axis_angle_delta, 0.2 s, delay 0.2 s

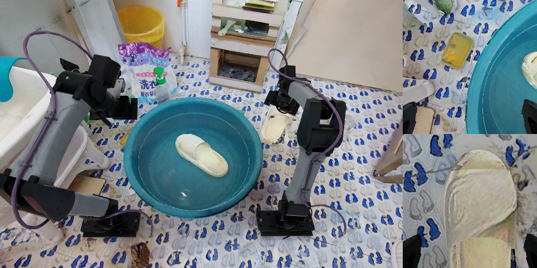R 477 -373 110, 38 -20 -90, -49 -87 -1, 89. L 278 258 298, 44 2 -90, 2 -100 -1, 90. Camera -193 2 855, 57 -2 -82, -1 -100 1

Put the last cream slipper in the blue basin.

right position: -0.1 -0.7 -0.8; rotation: -0.49 0.85 -0.20 0.8; gripper: 8.9
left position: 0.0 0.0 0.0
